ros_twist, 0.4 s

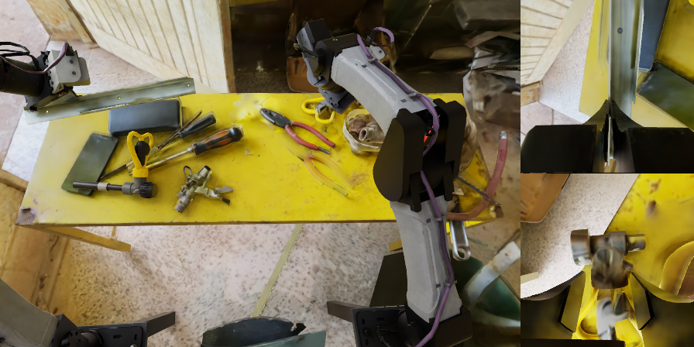R 547 -259 29, 36 -64 -68, -88 -48 -2, 59. L 495 368 122, 40 -43 -81, -92 -19 -35, 2. Camera 96 -5 613, 38 -4 -92, -5 -100 3

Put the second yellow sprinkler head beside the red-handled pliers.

right_twist: {linear: {x: -0.004, y: -0.006, z: 0.005}, angular: {x: -0.01, y: 0.03, z: 0.00}}
right_gripper: {position: 0.059}
left_twist: {linear: {x: 0.000, y: 0.000, z: 0.000}, angular: {x: 0.00, y: 0.00, z: 0.00}}
left_gripper: {position: 0.000}
